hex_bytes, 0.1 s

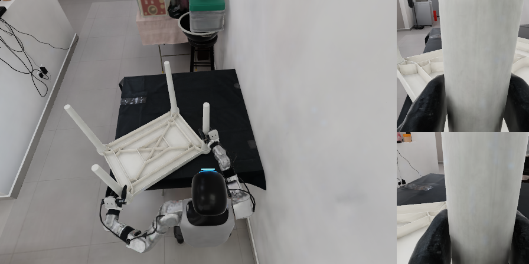R 27 950 635, -46 0 89, 89 -1 46, 36. L -391 1000 327, 4 0 100, 100 -3 -4, 38. Camera 1159, -1 84 55, 100 1 0

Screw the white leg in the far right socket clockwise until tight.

800800800800800800FF7800800800800800800FFF
